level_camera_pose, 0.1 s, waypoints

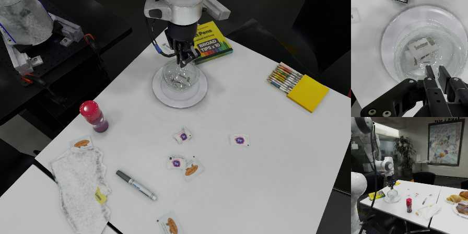R 22 529 456, 2 100 -1, 58 -2 -81, 15. Camera 653, 1 89 45, 100 -1 0
R506632364502600499558498419015

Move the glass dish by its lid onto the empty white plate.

R505634364502600499558498419000
